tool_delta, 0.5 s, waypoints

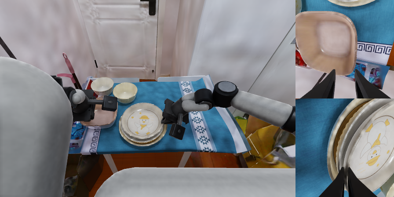R 65 490 343, -48 87 9, -86 -49 13, 5. L -203 414 320, -1 95 31, 4 31 -95, 27. Base. Camera 547, 0 72 69, 100 0 0

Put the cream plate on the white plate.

R503499504500501500495 L500500500500500500501 B500500500
